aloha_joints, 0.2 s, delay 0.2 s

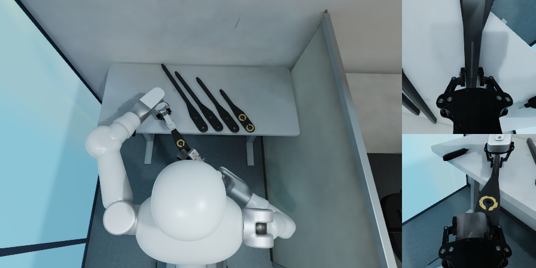R joints 7 33 -55 -116 28 25 -9, 345 71 23, 57 72 -40, 78 -63 0, 58. L joints -95 20 123 -53 -7 -24 -58, 575 196 18, 13 -4 -99, -58 81 -11, 24. Camera -4 -19 1202, 38 0 -93, 5 -100 2
[-1.654, 0.356, 2.152, -0.928, -0.118, -0.416, -1.016, 0.35, 0.121, 0.572, -0.961, -2.032, 0.489, 0.445, -0.161, 0.82]

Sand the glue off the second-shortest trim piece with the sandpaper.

[-1.654, 0.356, 2.152, -0.928, -0.118, -0.416, -1.017, 0.15, 0.060, 0.687, -0.884, -2.076, 0.513, 0.397, -0.102, 0.57]
